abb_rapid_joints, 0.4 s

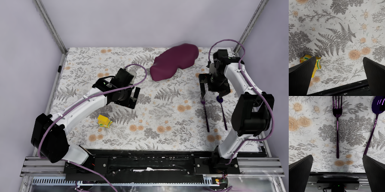R joints 0 101 83 -64 0 -1, 324 -304 130, 15 1 -99, 1 -100 0, 84. L joints -37 84 67 -46 -8 -15, 273 126 155, 46 -17 -87, -34 -94 0, 83. Camera -175 25 969, 51 1 -86, 0 -100 -1
T_ROB_R: MoveAbsJ [-0.1,101.1,83.4,-64.0,0.0,-0.6], vmax, fine, tool0;
T_ROB_R: g_MoveTo 84.2;
T_ROB_L: MoveAbsJ [-36.9,83.6,67.3,-45.8,-7.7,-14.9], vmax, fine, tool0;
T_ROB_L: g_MoveTo 82.6;

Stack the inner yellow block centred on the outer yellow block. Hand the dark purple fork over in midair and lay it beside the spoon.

Stop;
